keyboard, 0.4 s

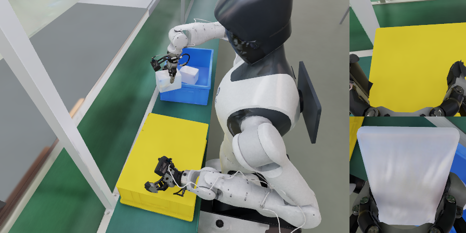R -34 774 1010, -22 97 -8, -35 0 94, 95. L -96 827 426, -91 27 32, 33 -1 94, 120. Camera 1042, 0 74 67, 100 0 0

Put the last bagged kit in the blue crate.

R> d14 w46 e6 x40
